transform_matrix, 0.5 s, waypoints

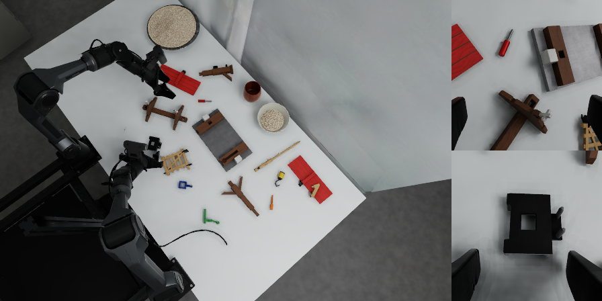R 205 136 24, 50 39 -77, 62 -78 1, 71. L 414 245 154, 36 -53 -77, -28 -85 45, 100. Camera 259 -277 1132, 16 20 -97, 77 -64 0
right matrix: 0.598 0.624 0.503 0.205 0.484 -0.781 0.394 0.136 0.638 0.008 -0.770 0.024; gripper: 0.071
left matrix: 0.891 -0.277 0.360 0.414 -0.052 -0.849 -0.526 0.245 0.451 0.450 -0.771 0.154; gripper: 0.100

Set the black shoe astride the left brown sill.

right matrix: 0.603 0.624 0.497 0.214 0.485 -0.781 0.393 0.142 0.633 0.003 -0.774 0.011; gripper: 0.070
left matrix: 0.891 -0.277 0.360 0.414 -0.052 -0.849 -0.525 0.245 0.451 0.449 -0.771 0.154
